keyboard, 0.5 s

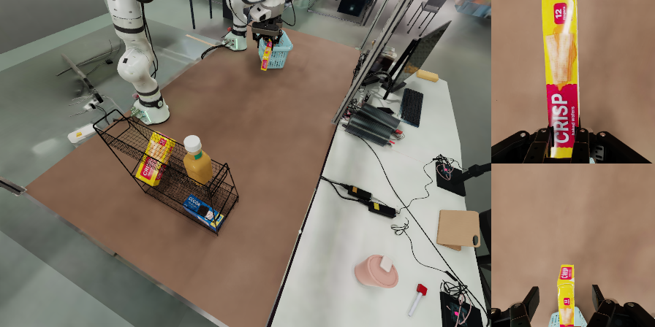R 139 499 1103, 7 96 27, -98 1 22, 70. L 192 582 1304, 2 100 1, -97 1 25, 26. Camera 871, 6 82 57, 100 -7 0

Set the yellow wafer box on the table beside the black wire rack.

R> d2 f1 w6 e1 L> a2 s9 e1 x26
